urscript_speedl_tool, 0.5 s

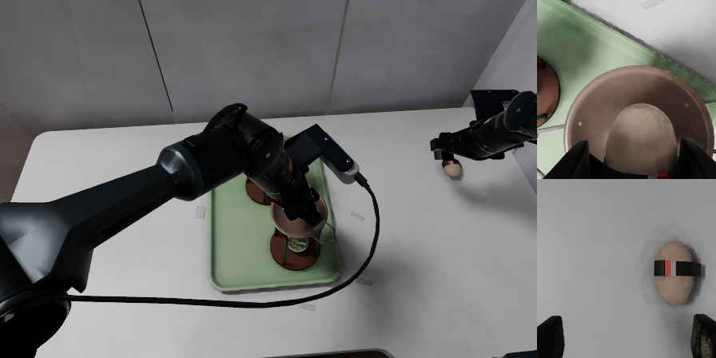R 383 582 462, -2 91 41, 100 1 3, 69. L 49 512 313, 33 92 23, 56 1 -83, 46. Camera 699, 0 83 56, 100 0 0

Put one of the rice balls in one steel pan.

speedl(in_tool([-0.003, 0.040, 0.069, -0.02, -0.08, 0.07]), a=5) # right
rq_move(75) # right
speedl(in_tool([0.000, 0.000, 0.001, 0.00, 0.00, -0.01]), a=5) # left
rq_move(198) # left
